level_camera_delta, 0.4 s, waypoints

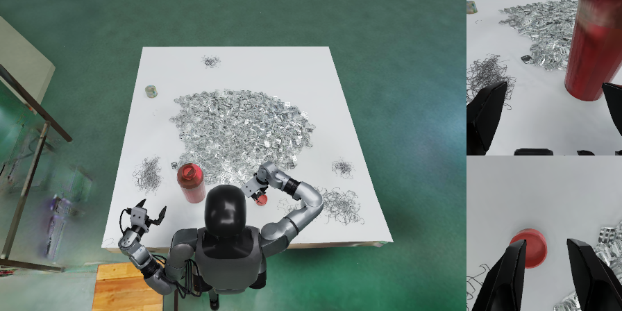R 111 1020 383, -20 97 -16, -60 0 80, 31. L -280 965 309, 32 27 91, 94 -1 -33, 82. Camera 1126, 2 88 48, 100 -2 0

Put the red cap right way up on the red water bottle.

R533551504524508468550
